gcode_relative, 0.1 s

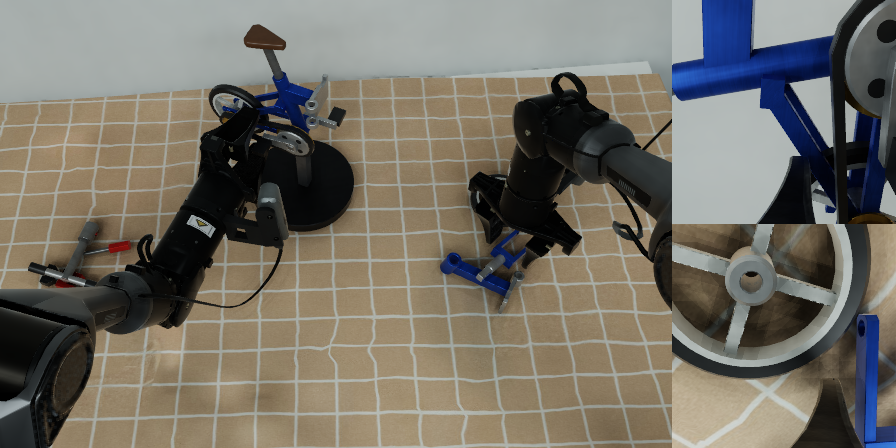R 365 -245 24, -13 -1 -99, -78 -62 11, 49. L 495 64 132, 87 -49 -1, -4 -6 -100, 63. Camera 12 26 776, 48 -6 -88, -13 -99 0

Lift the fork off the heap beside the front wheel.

T1 G91 G1 X-0.1 Y0.0 Z0.3 A0.0 B0.0 C0.0 S48.9
T2 G91 G1 X0.0 Y0.0 Z0.0 A0.0 B0.0 C0.0 S63.5
